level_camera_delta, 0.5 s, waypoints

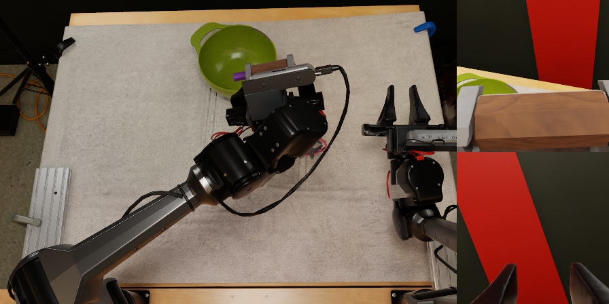R 272 742 406, 3 -26 97, 100 0 -3, 33. L 33 620 367, 5 39 92, 97 -24 4, 74. Camera 968, -6 93 37, 100 7 0

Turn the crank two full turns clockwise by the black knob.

R500500500500500500501 L392597531470468451459
